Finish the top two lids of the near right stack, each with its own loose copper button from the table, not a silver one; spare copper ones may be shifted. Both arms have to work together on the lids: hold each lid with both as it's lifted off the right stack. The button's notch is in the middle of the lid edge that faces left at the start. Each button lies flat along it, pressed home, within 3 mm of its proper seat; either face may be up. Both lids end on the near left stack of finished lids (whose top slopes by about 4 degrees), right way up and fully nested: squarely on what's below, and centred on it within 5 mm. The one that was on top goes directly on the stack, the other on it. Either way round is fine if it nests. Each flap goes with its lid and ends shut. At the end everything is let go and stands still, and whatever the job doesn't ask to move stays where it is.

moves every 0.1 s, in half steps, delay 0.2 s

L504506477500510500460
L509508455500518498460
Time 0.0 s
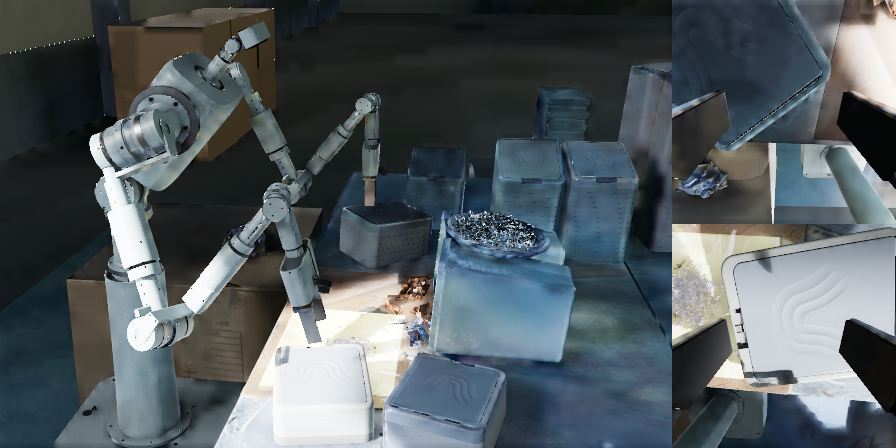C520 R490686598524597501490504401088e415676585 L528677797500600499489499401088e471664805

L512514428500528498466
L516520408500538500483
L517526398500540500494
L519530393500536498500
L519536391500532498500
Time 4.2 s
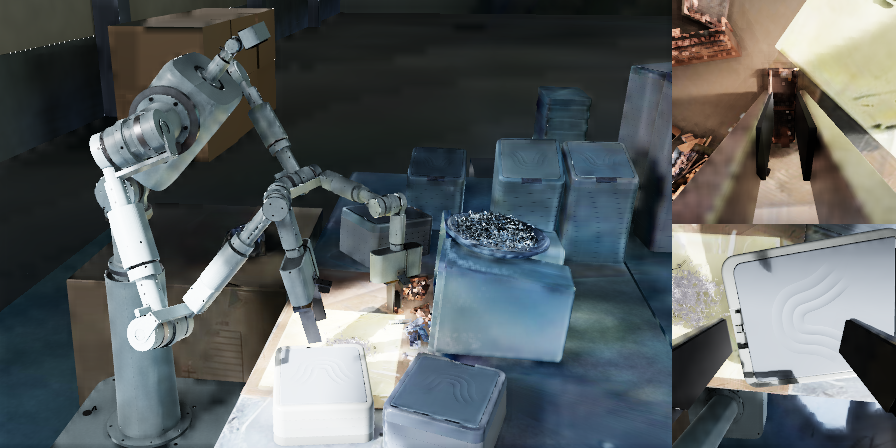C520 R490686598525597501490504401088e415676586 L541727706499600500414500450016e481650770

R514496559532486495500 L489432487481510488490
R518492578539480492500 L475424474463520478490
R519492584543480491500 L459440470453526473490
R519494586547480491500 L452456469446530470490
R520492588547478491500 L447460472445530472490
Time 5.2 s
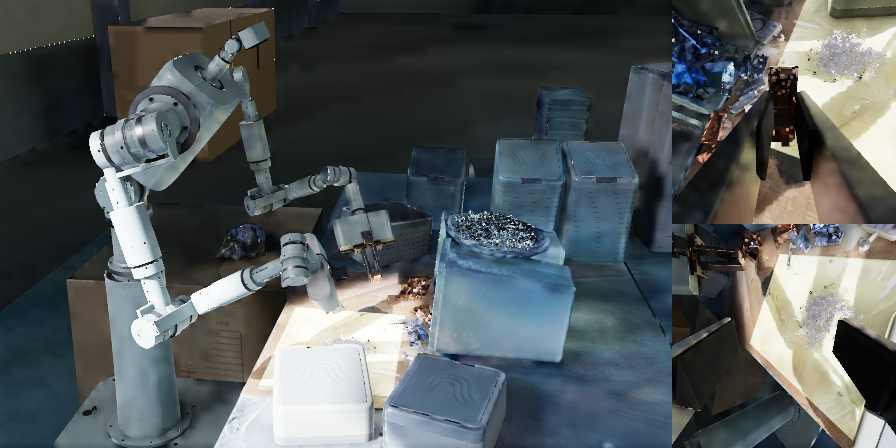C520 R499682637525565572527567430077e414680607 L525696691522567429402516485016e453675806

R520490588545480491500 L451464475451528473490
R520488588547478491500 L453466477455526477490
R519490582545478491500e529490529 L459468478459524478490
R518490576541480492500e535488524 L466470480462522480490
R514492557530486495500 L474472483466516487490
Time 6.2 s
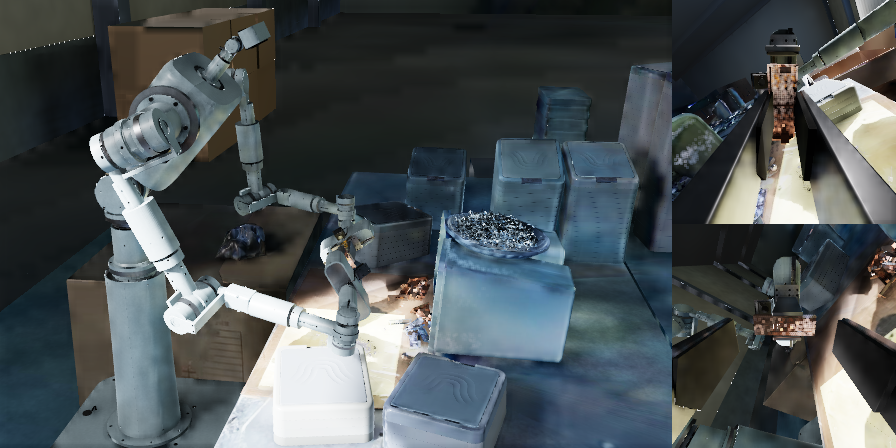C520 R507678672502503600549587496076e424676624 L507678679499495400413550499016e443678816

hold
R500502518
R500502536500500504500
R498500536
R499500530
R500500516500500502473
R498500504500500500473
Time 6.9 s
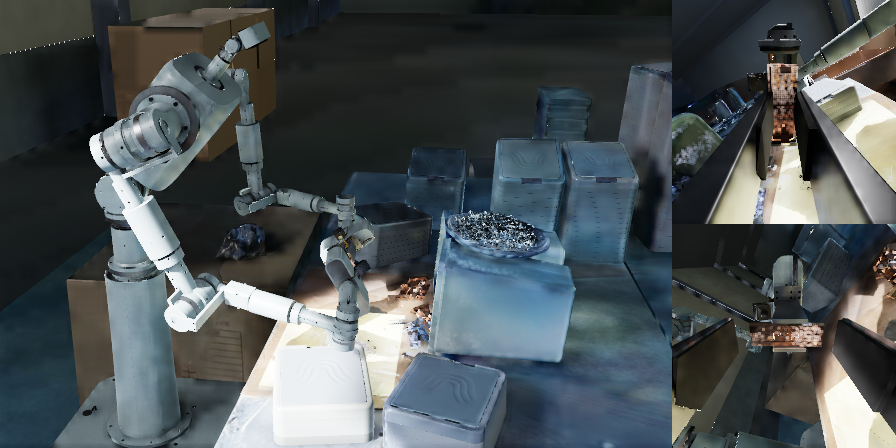C520 R507678678502503600548587497076e424676627 L507678679499496400413550499016e443678816

R498500500500500500490
R500500500500500500491
R500500500500500500491
R500500500500500500491
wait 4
L500500500500500500514
L500500500500500500514
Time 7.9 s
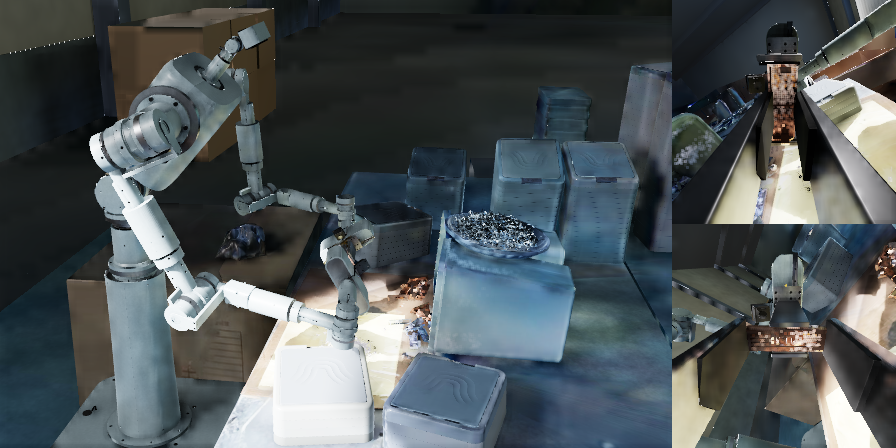C520 R507678680502503600548588496059e423676628 L507678679499495400413549499016e443678816

L500500500500500500505
hold
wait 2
R497500474496498498490 L497502530
R497500450494496497490 L496502561
R491510435476484484490 L460502536510492481514
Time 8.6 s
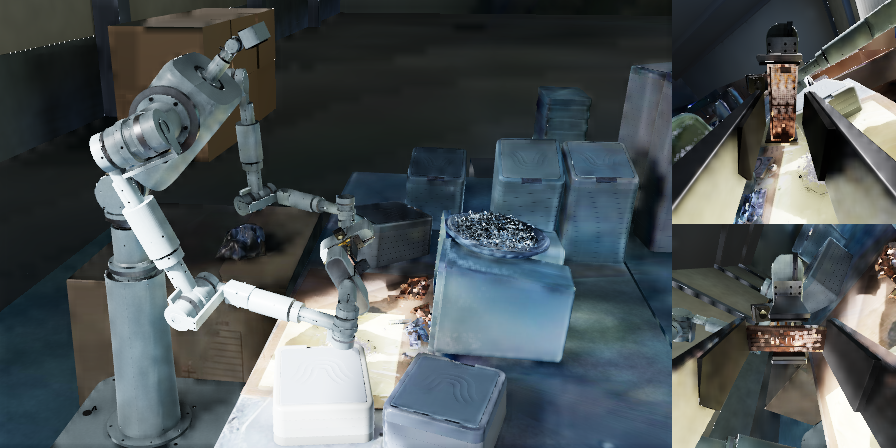C520 R507678679501503600548588496059e424676627 L507678680499495400413550499029e441678817

R482520427459474474490 L420500501520484462514
R484522423453472471490 L402498470520486460500
R482522424450468469490 L404498450520488462500
R482522425448468469490 L410498433520490462500
R482522425448468469490 L419500422522490461500
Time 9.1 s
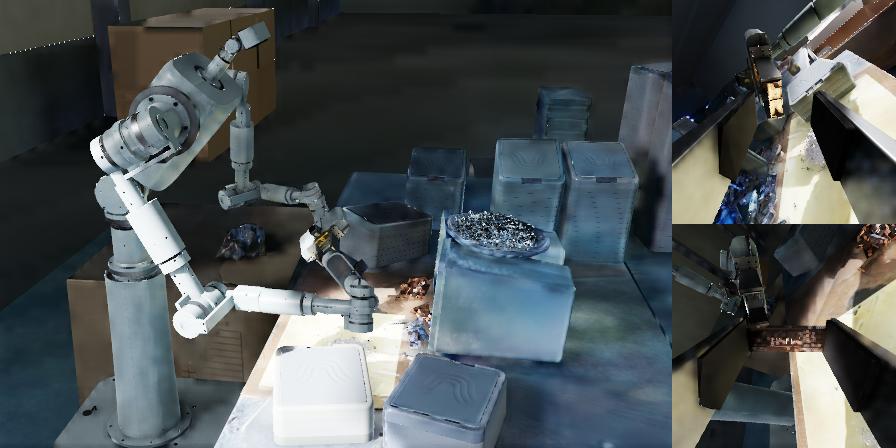C520 R502682661485535593566573483059e432674612 L492679682510509401429571499043e427679825

R482520429453470471490 L426500409522490463500
R485518433457472472490 L431502401524492463500
R485516437457472470490 L435502396524492465500
R483516435453470471490 L438506394525492467500e387460367
R480518430451470471490e484506463 L446516389525494469500
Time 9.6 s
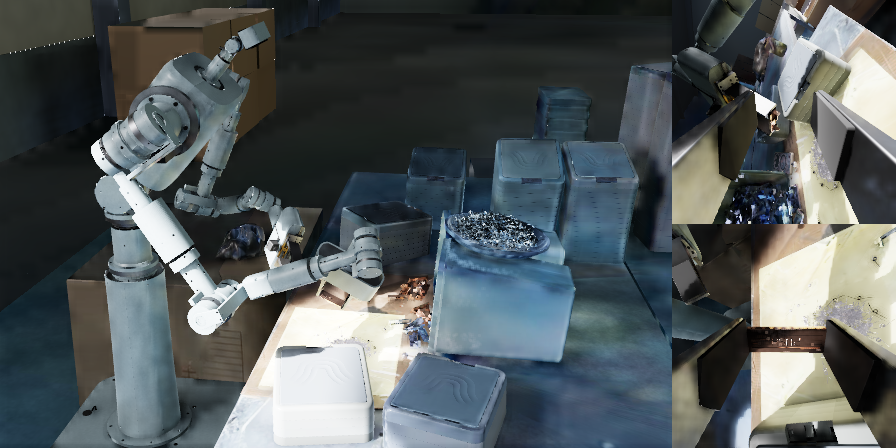C520 R497689641479577560589540480059e439671606 L472680659525525406461591514043e397681797

R480520428450470469490 L456524386523494469500
R480524426451468471490 L480548389514496480500
R480524428453470473490 L505570395509498491500e582512457
R487528451468480481490 L520558425505500491500
R491534473483490490490e459514494 L521544451501502494500
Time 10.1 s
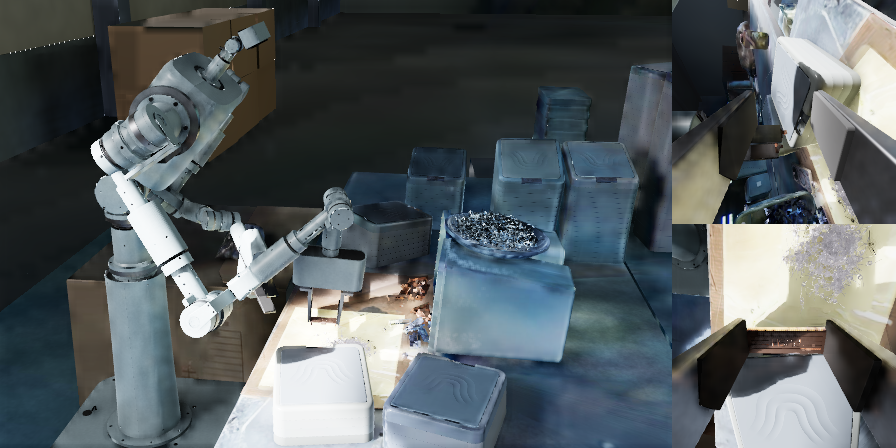C520 R492694622494599513600507498059e434673597 L462689630538535414482594530043e381671769

R495520488494496497490e477512511 L514524476
R496504500 L506504495
hold
hold
hold
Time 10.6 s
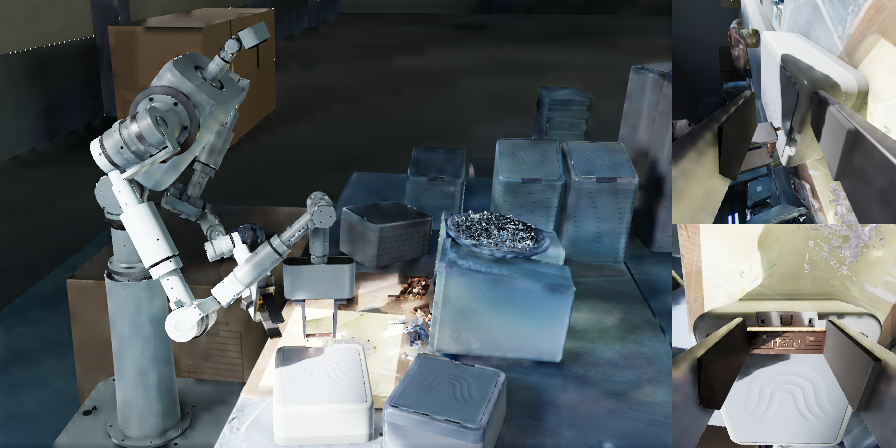C520 R490699616500600501600500504059e426675593 L466698621539535415486594532043e396675767

R500512504500500498507
R501524508502500498500
R499524506
R498520502
R498516500e486508524
R498514500e489508527
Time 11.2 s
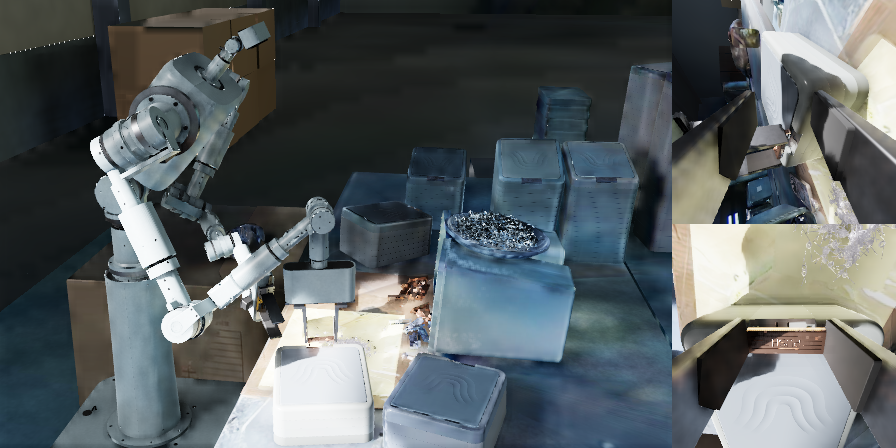C520 R491703617502600502600498504059e424676594 L466698621539535415486594532043e396675767

R500510504
R500508500
R498506500
R498504500
Re496504519
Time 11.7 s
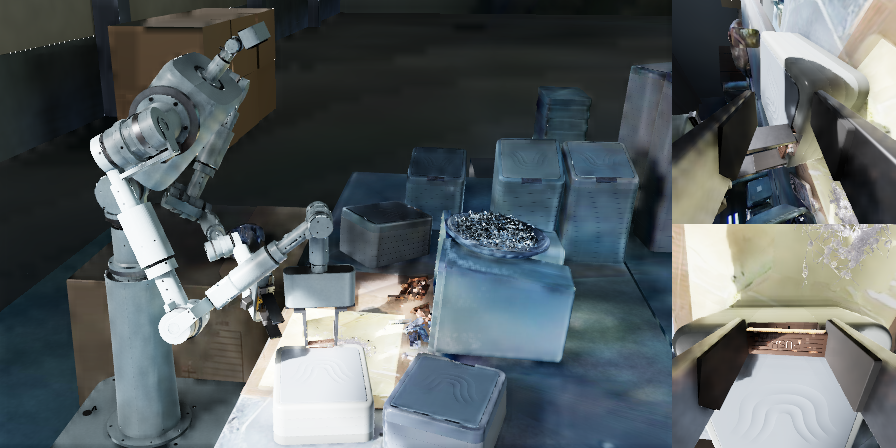C520 R491705618502600502600498504059e422677597 L466698621539535415486594532043e396675767

Re498504518
hold
hold
hold
R500504500
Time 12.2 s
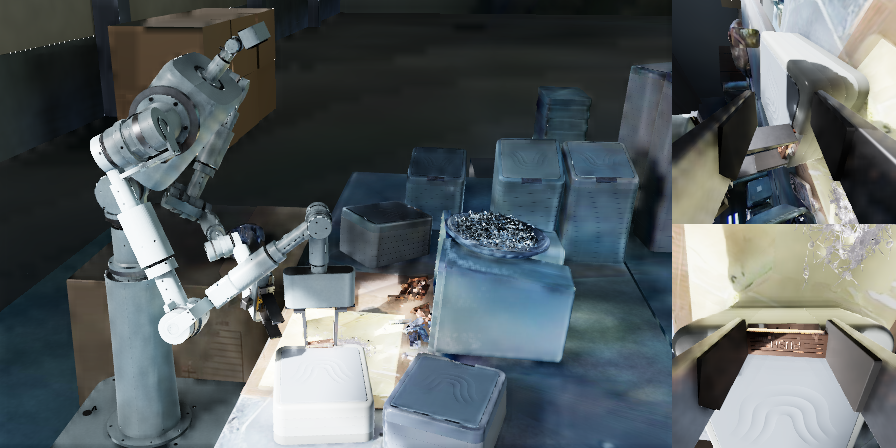C520 R491705618501600502600498504059e421678600 L466698621539535415486594532043e396675767

R500504500
R500500500500498500514
R500498500500498500508
R500488500500504500500e506500521
R500480500500506500500e511500527
R502484500
R504490496
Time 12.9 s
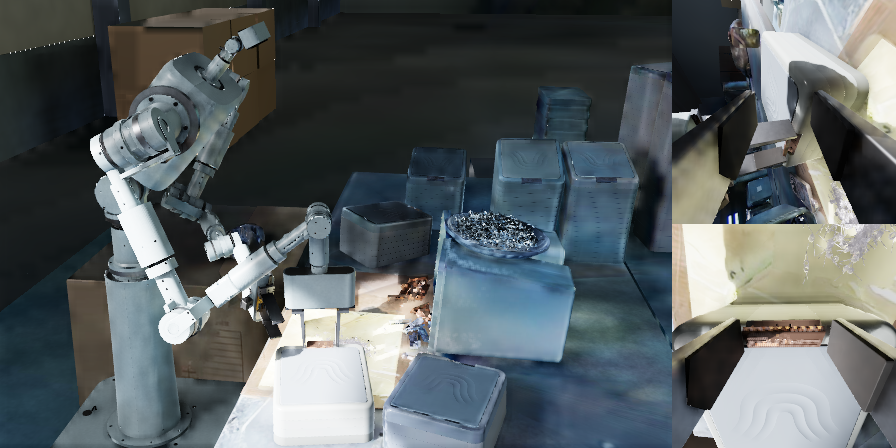C520 R491705617501600501600499503068e422678601 L466698621539535415486594532043e396675767

R504496496500500500468
R502500498500500500468
R500500500500500500485
hold
hold
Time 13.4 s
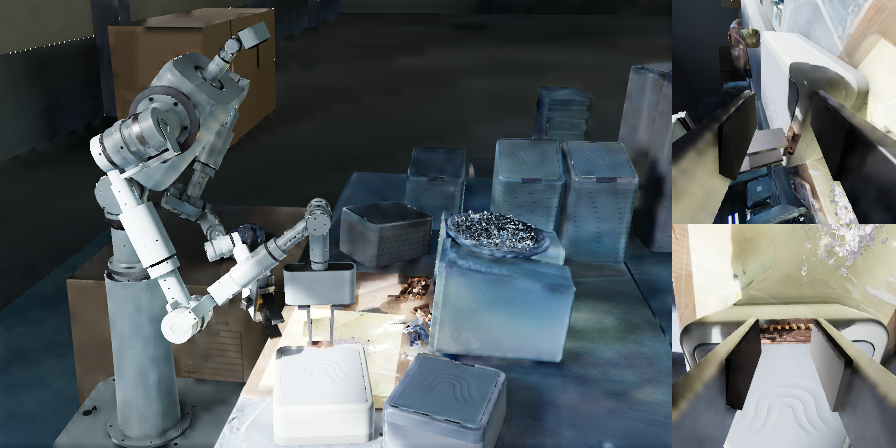C520 R491703617501600502600499503038e423678602 L466698621539535415486594532043e396675767

hold
hold
R500506500
R500514500
R500514500
R498514500e492504519
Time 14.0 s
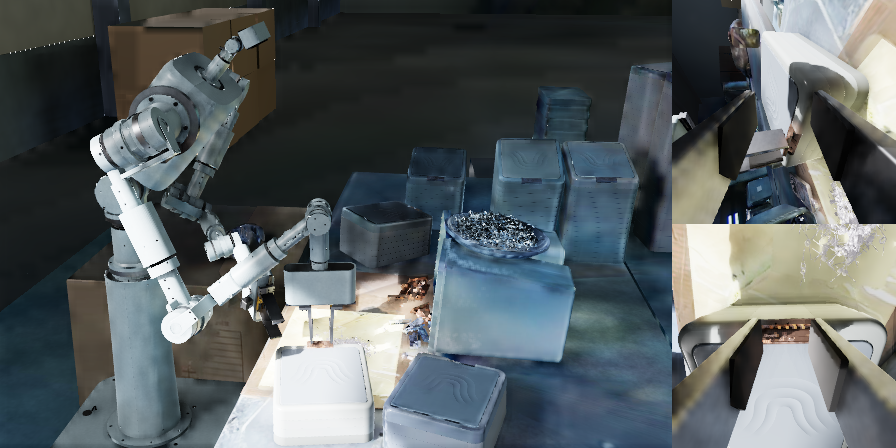C520 R491703617502600502600498502036e423678603 L466698621539535415486594532043e396675767

R498512500e492504523
R498510502
R500508502
R500506502
hold
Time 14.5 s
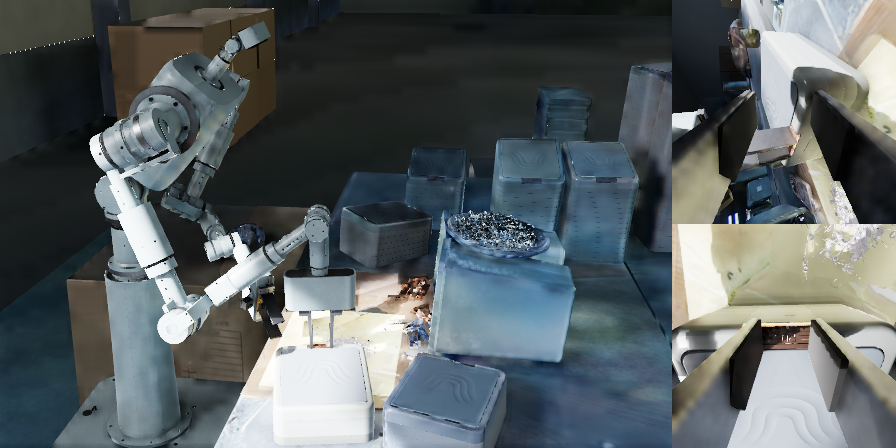C520 R491706616501600502600499503036e421678605 L466698621539535415486594532043e396675767

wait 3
R498474496500502502500
R497448494502504502500
R489450473516526502508
R477460450531548507508
R469472439535556508500
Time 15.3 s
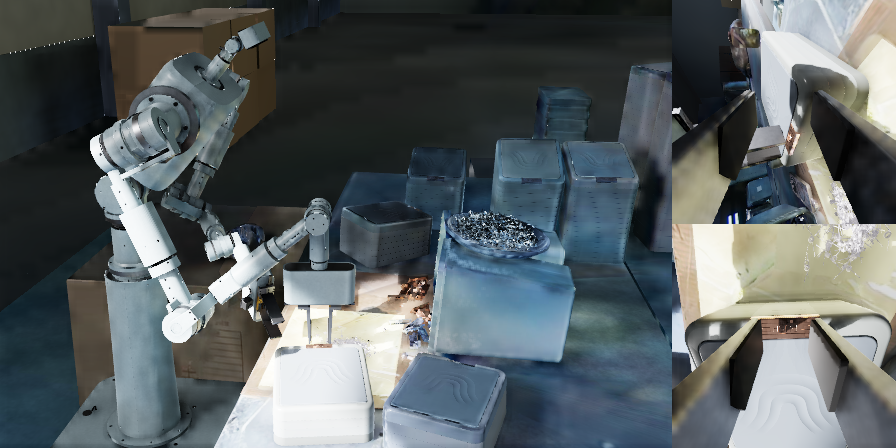C520 R490701615500600505600500497039e423678605 L466698621539535415486594532043e396675767

R467480437537558508500
R465482437537558508500
R467482437537560508500
R467482437537560510500
R467482437537558510500e494498479
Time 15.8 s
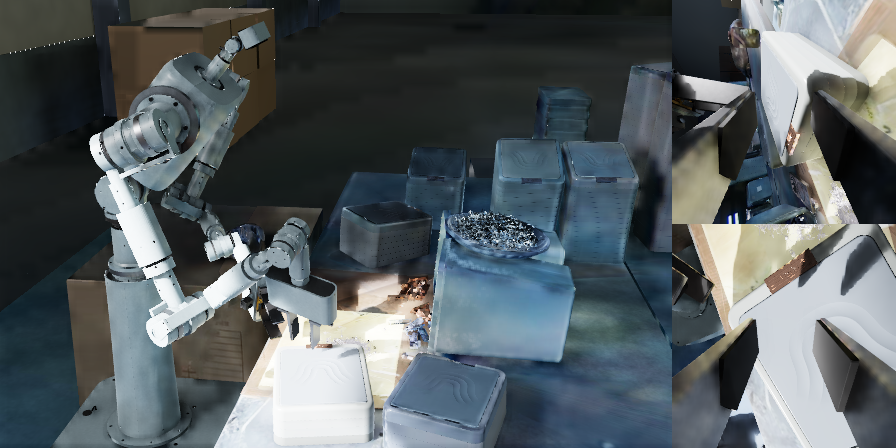C520 R482693599504593538584517449044e423677604 L466698621539535415486594532043e396675767

R471486437539558510500e491498475
R471492435539558510500
R473498438541558512500
R475502438543560511500
R479508440545558511500
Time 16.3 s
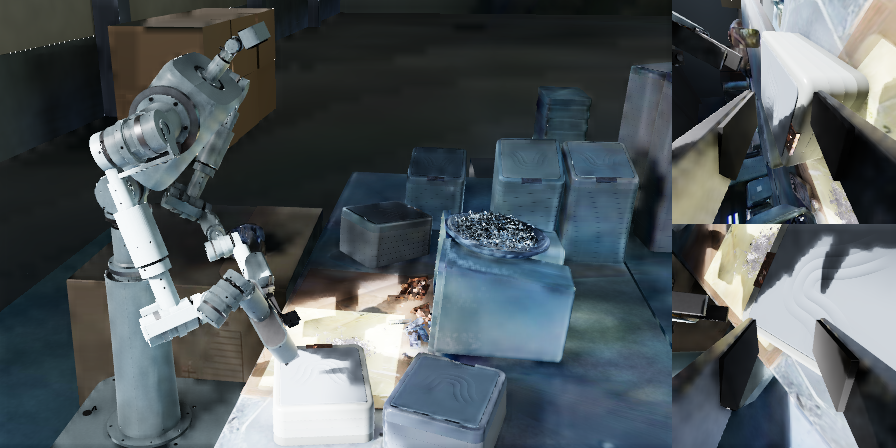C520 R473690582524574562543549424044e423676600 L466698621539535415486594532043e396675767

R482514444548556513500e488500481
R486520445548556513500e482502482
R484524443548556513500
R486526447548554513500
R489526451547550511500
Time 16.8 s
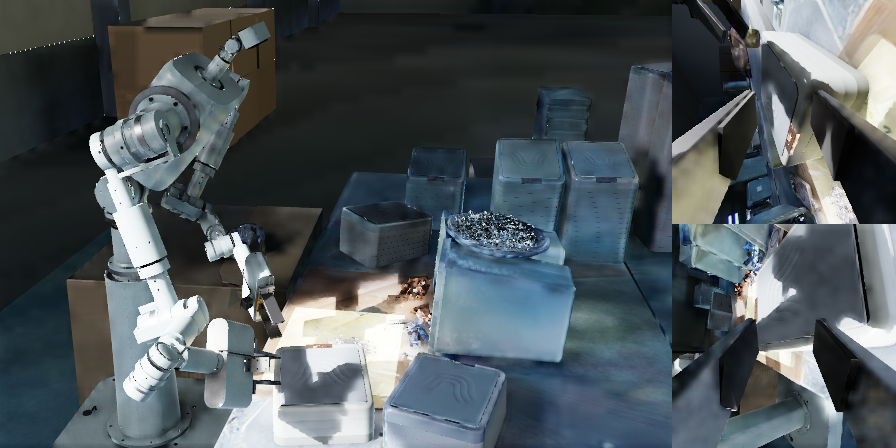C520 R468693566554549568496583444044e422675596 L466698621539535415486594532043e396675767

R492518463535538508500e490502497
R495514474523526506500e480506500
R497508488512512503500
hold
hold
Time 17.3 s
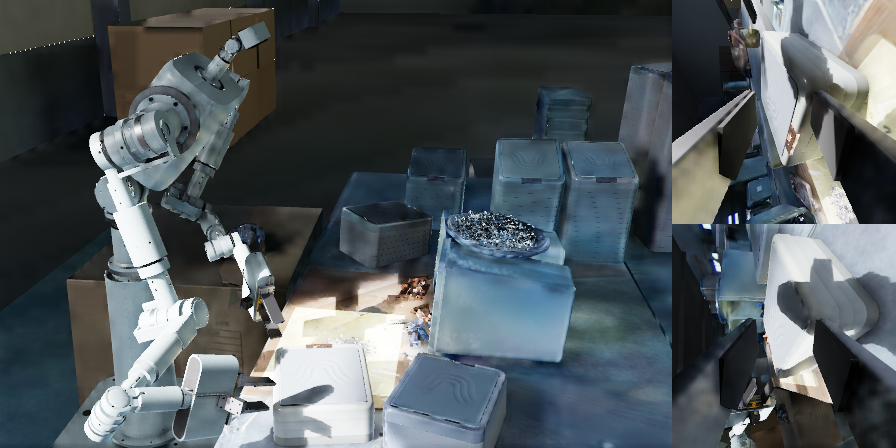C520 R466698555574533558474594480044e421675595 L466698621539535415486594532043e397675767

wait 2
R505524506 L503522492
R509550509 L508548485502498498500
R511548513 L512548485
R514538515 L512536483
R516524514e481506514 L510524481
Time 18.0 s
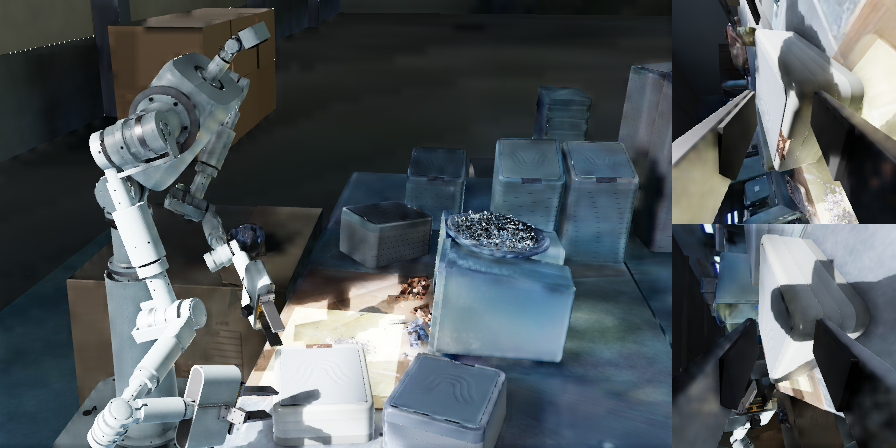C520 R468705556575533558474595481044e420676596 L466703619540535415485594532043e400676766

R516510516e483506514 L510512481
R507506511500498502463 L507504489500498498464
R502502502500498502463 L504500498500498498464
R500500500500500500481 L500500498500500500479
R500500500500500500486 L500500500500500500480
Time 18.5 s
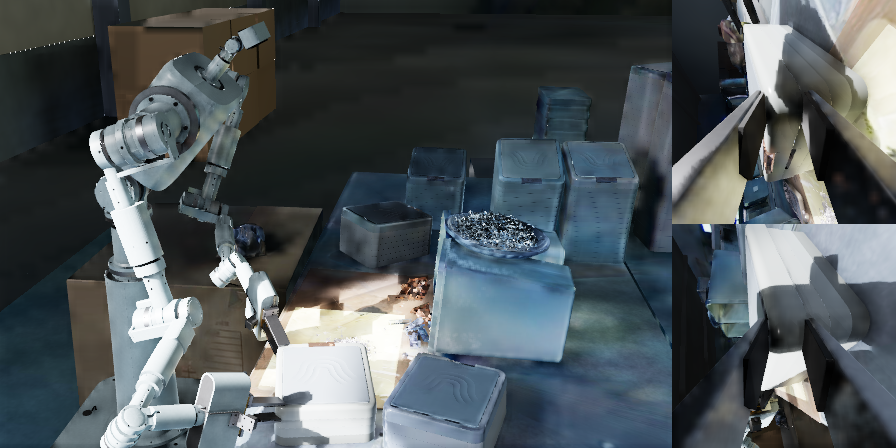C520 R471710559574533558473594481024e418677600 L469708615541535416486594532029e410676765

R500500500500500500486 L500500500500500500480
R500500500500500500486
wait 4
R500472502 L500472502
R500444502 L500444502
R518434532500494500490 L501432530500494498490
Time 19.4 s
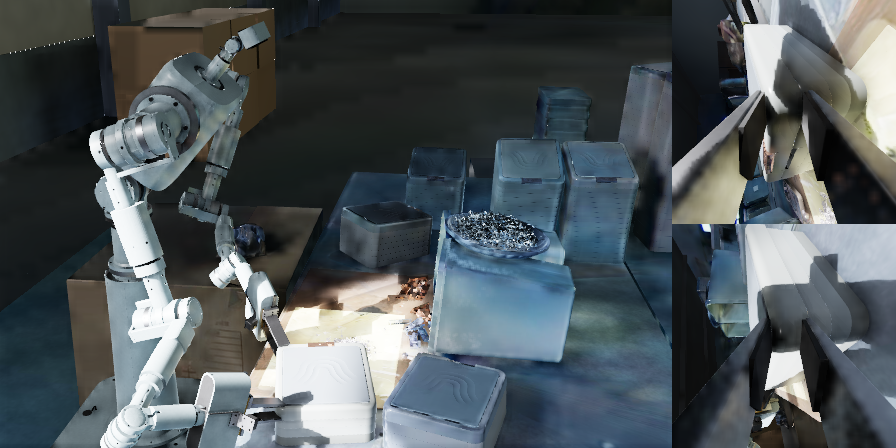C520 R471709559574533558472594481022e418677600 L469707615541535416485594532028e409677766

R531432561498486500490 L504430560500488498490e439508529
R547450598498480498490e514500559 L504450594498482502490
R560466624498476498490e506502578 L507468618500478502490
R559472637498472498526 L507476624500474502490
R561470636498470498526 L507476624500474500490e385484551
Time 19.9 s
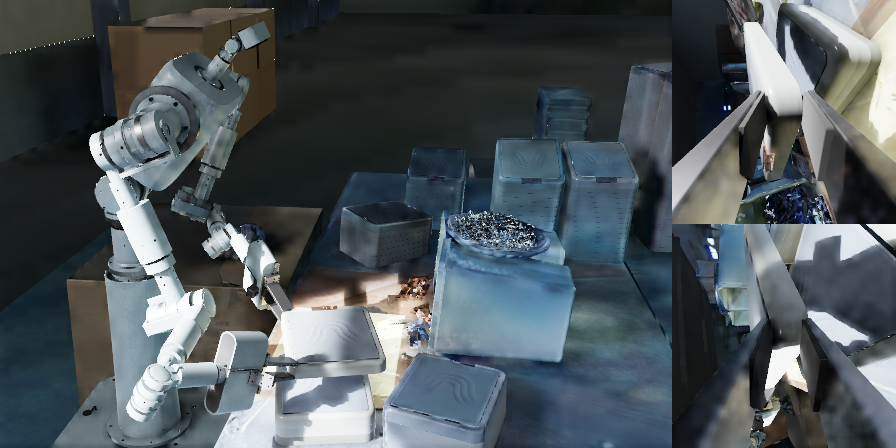C520 R479693575567534566473594479022e424676609 L471691631550535421482594530028e400678773

R564464624500470500514 L511480624498472500490e381472539
R562460612500468500500e514492533 L515482623498468502490
R545470578500482500500e492500521 L518484615500468502490
R525484548 L522484608500468502490
R513490527 L525486604500466502490
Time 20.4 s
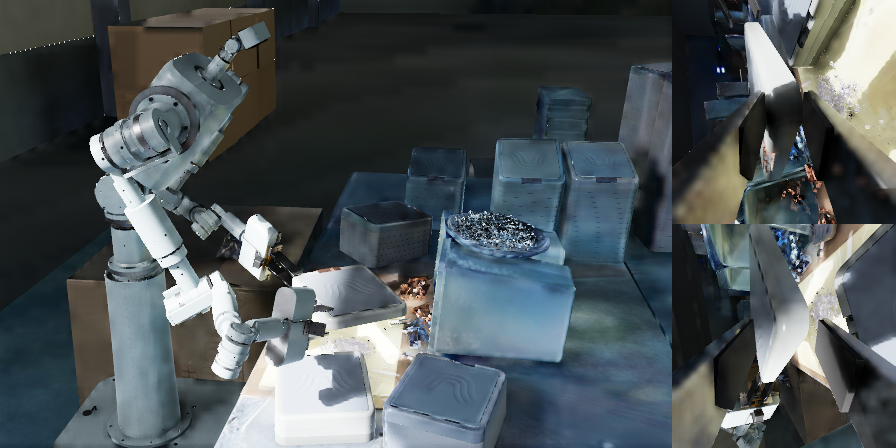C520 R495684608547534582481594471047e430673624 L475684664570534438475594523028e374674786

R508494515e480508500 L527486604500464502490
R505498508e471512489 L531486603500464500490
L533486599500464500490
L535488599500464500490
L537488599500462500490e501500494
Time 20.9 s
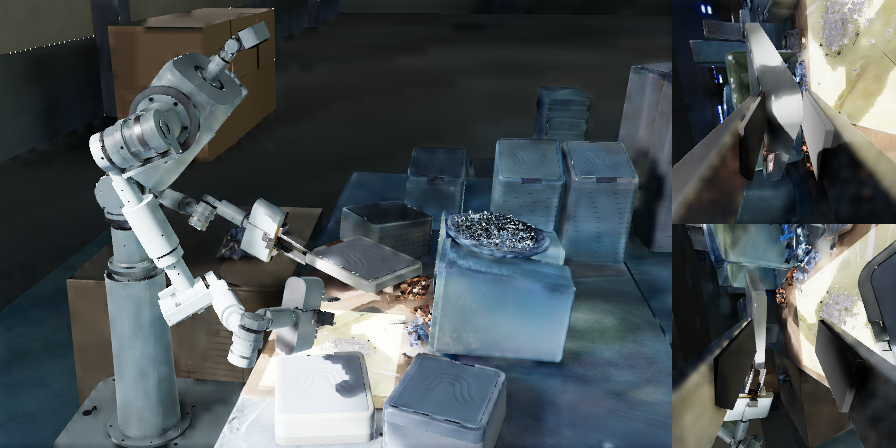C520 R498682614546534582482594471047e426675626 L483680693587535464468594513028e360666788

Re476510486 L539488598500462500490e513506491
Re470512483 L542486596500464500490
R496502500 L544488596500464500490
L546488596500464500490e536518480
L550490595500464500490e555530484
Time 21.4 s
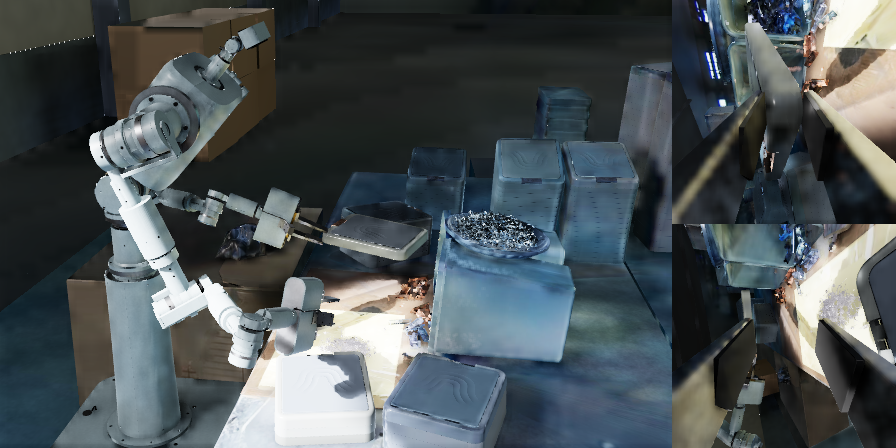C520 R497682614546535582481594471047e423676624 L493677720593535497465594501028e360665784

Re472510483 L554486593500464498490
Re472510481 L554488593500462498490
R496502498 L552490593500462500490e582534481
L554492591500462500490e606544491
L561486586500462498490
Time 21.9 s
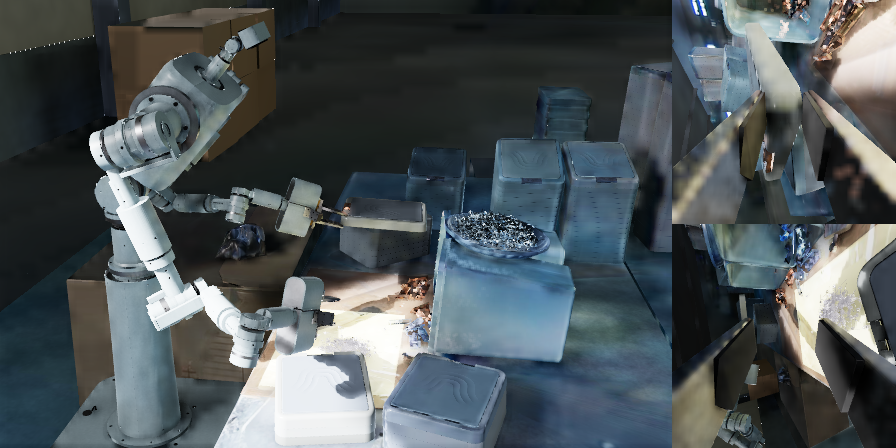C520 R498682614546534582482594471047e420677623 L507675747588536531466593488028e372669775

L561490586500460502490
Re478506486 L561492584500458504490e639526487
Re478508486 L565490578500458504490e661522499
L568488571500458504490
L554488555500468502490
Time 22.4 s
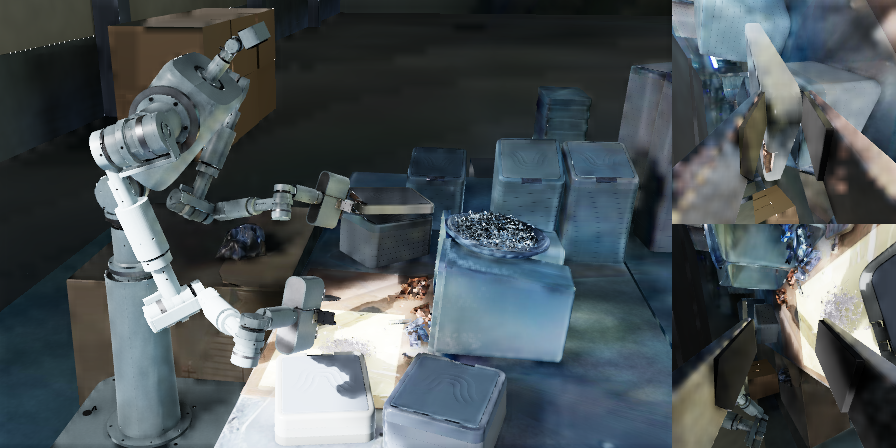C520 R498682614546534582482594471047e419678621 L522674771568539562470592476028e402677770

L540492538500476502490e597494506
L522494520500488502490e562498512
L510494503
hold
hold
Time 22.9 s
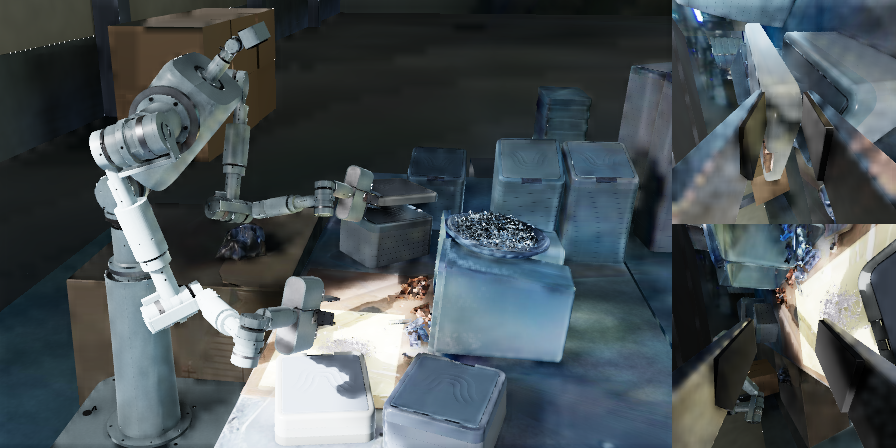C520 R498682614546534582482594471047e418678621 L532672782552539576473592471028e428677769

hold
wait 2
L501528510498498498490
L500556520
L496560523498498498490e513518563
L496556521496498498490e526518572
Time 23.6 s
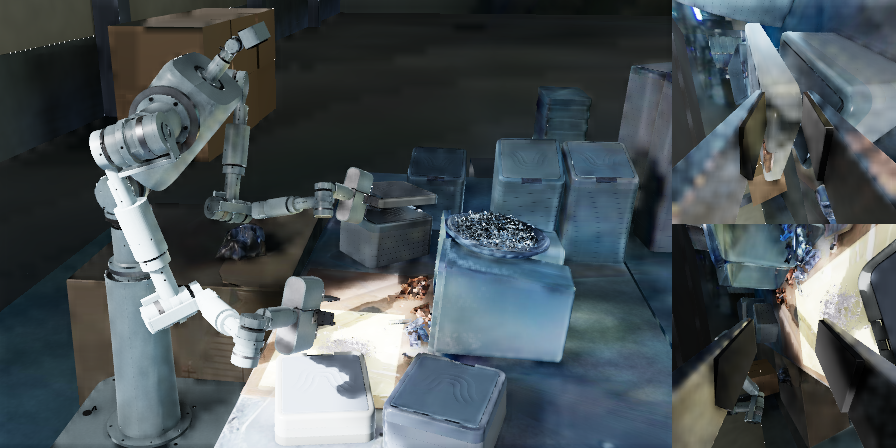C520 R498682614546534582482594471047e418678621 L532676783551540576475592469028e427677771

L503532514
L500510504498500500490
L497504492e531500525
L496504484e539500530
L502502484504500498490
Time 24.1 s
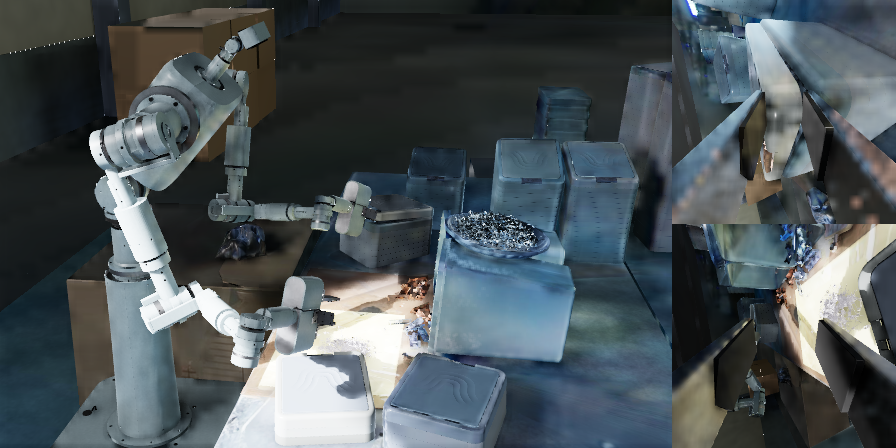C520 R498682614546534582482594471047e418678621 L531686787550542576475591467028e429680781

L498506484
L497512492504500500490e522500520
L498516498506500497490e528500533
L504506502
hold
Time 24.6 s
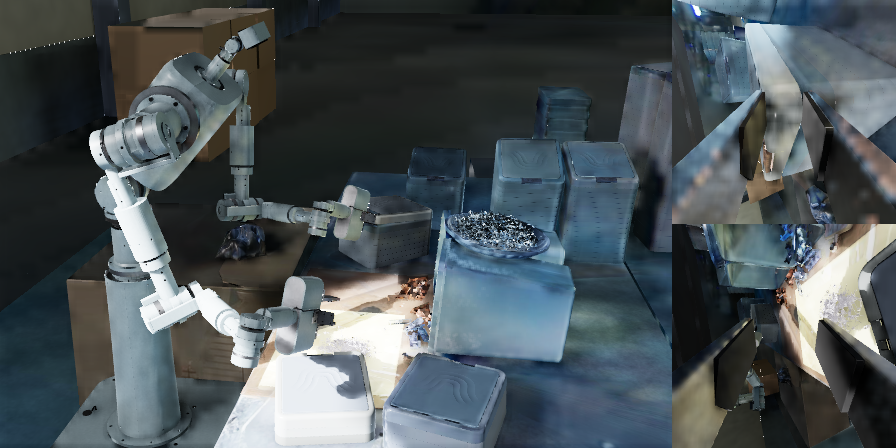C520 R498682614546534582482594471047e418678621 L531688783551539577476592469028e435680786

hold
hold
hold
L498502498500500502517
L498502498500502502517
L491494487500502500508
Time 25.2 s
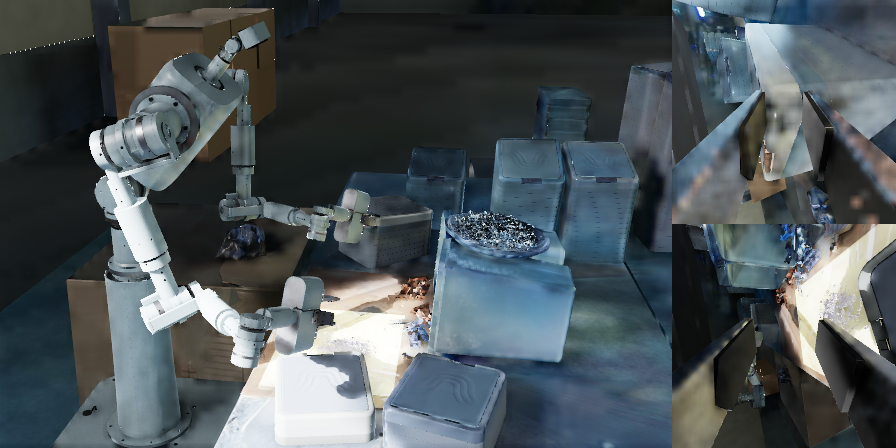C520 R498682614546534582482594471047e418678621 L531689783551538577476592471032e437680788

L483486476e520496502
L488468483e533494509
L497448492498502502500
L500450500
L500456502500502502500
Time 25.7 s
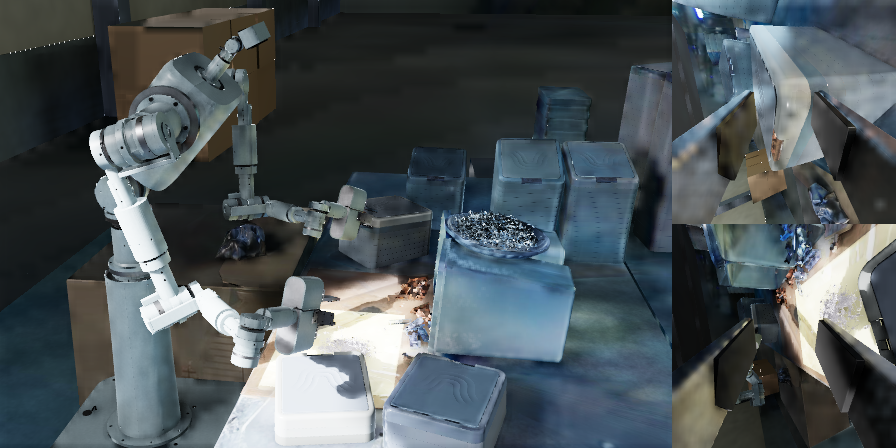C520 R498682614546534582482594471047e418678621 L528685780551539577474592470044e440679788

L500476502
L502496500e509498509
Le507500509
hold
hold
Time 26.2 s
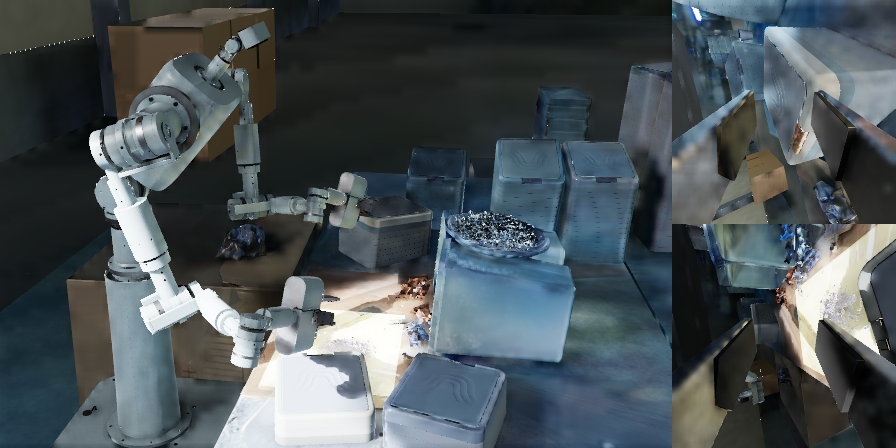C520 R498682614546534582482594471047e418678621 L528677780551540576473592470044e444678788

hold
L511508489493506507532
L524514475486512516532
L540524462477516527514
L553534450472522535500
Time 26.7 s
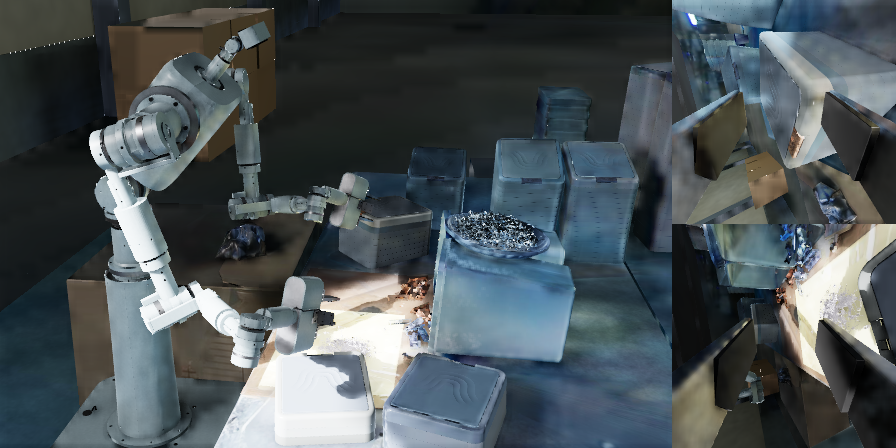C520 R498682614546534582482594471047e418678621 L529679779552544573468589468069e445677788

L555542450470524537500e558476494
L557548454468524538500e567472507
L560550461470522535500
L556558462470522537500
L554562464470522537500e562468512
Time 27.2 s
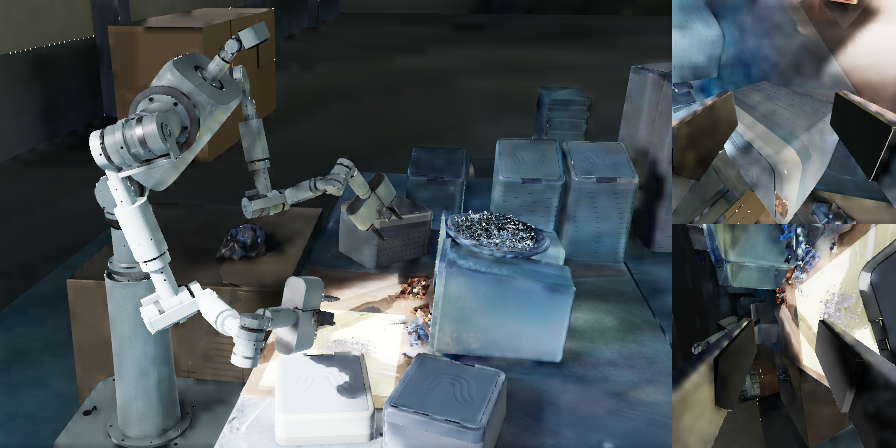C520 R498682614546534582482594471047e418678621 L544691766543578545433561458076e456672784

L555564470470520535500e569462525
L554562476471520533500
L550560477473520531500
L536544482480514524500
L527528489488508517500e548464515
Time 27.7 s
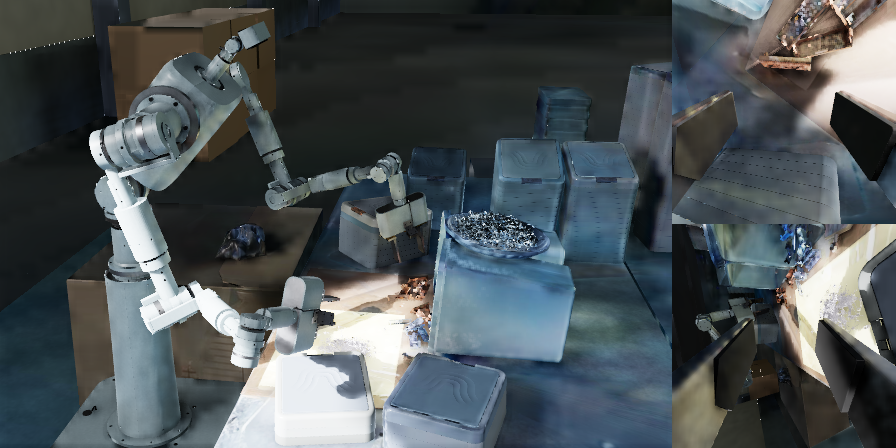C520 R498682614546534582482594471047e418678621 L557709755518598512410521463076e471663786

L516514496495506509500e528480515
L505500506
hold
hold
hold
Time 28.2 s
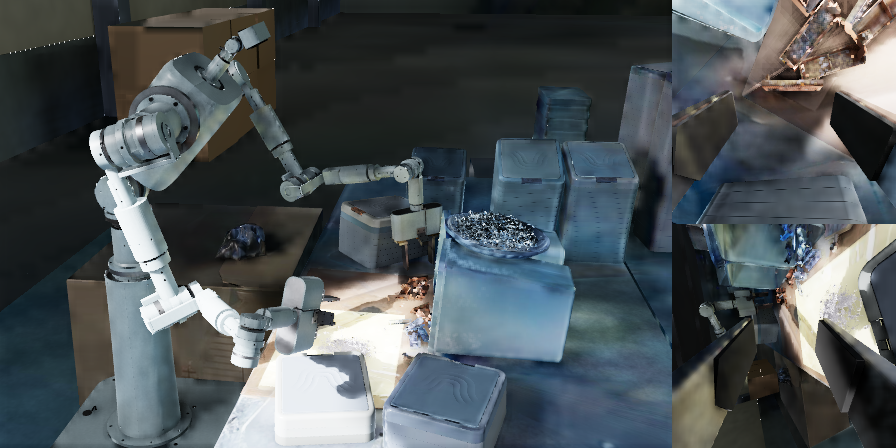C520 R498682614546534582482594471047e418678621 L563715754508600503406509467076e479657788

L496518498500496500500
L494536497500494500500
L494540497
L496536498
L498530500
Re487504491 L498528500e502502516
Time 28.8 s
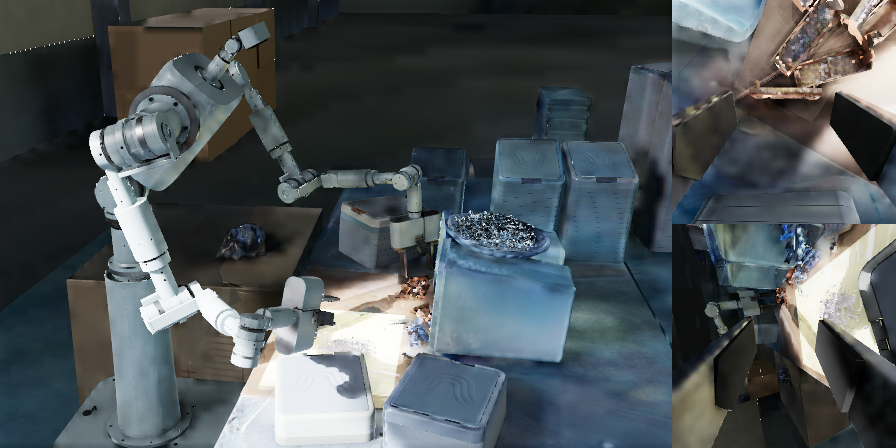C520 R498682614546534582482594471047e417678621 L562721753508600503406509466076e478658787

Re487504491 L498516500500498500474e504500516
L500504502502498500474
L500500500500500500490
L500500500500500500491
L500500502500500500491
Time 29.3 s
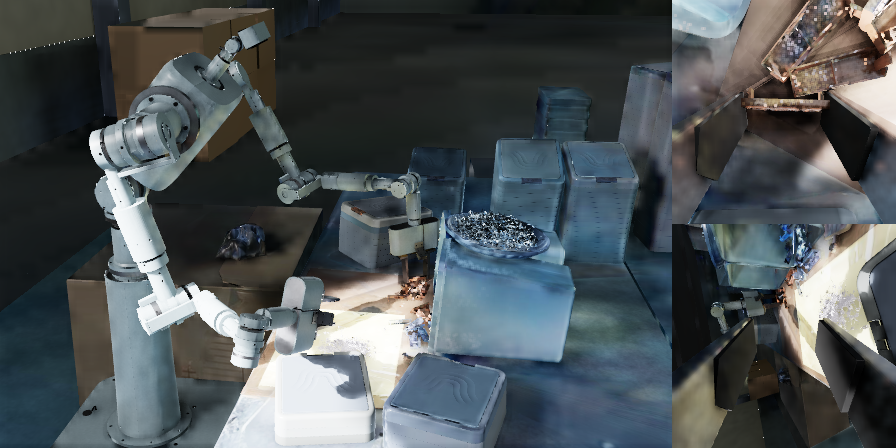C520 R498682613546534582482594471047e416678620 L561726753508600503407509465060e478659789

R504500520496504500488 L498470498
R510500539492508499488 L498440496500496500490
R513498567488510499500 L481434472495474507490
R517498585484514500500 L464432446489456513490
R518496597482516500500e433492586 L456444428486448516490e505482455
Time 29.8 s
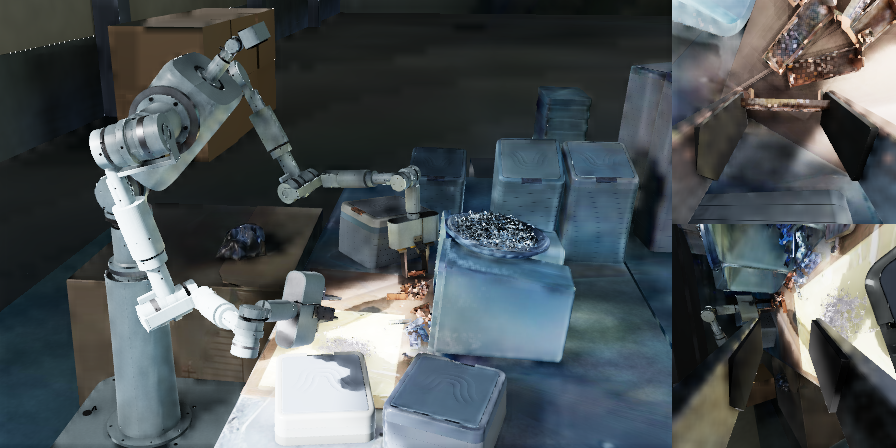C520 R499682619550538578481593467037e413678626 L559719752506600504409507460060e478658788

R519496601482516500500e420488579 L452458423484442516490e500488460
R515498603482514500500 L450462425486442518490
R517496605482516500500 L450462423484442518490
R519494605482516500500e419472567 L449462421484442518490e480502464
R517494607482516500500e414476545 L448462423484442518490e479506472
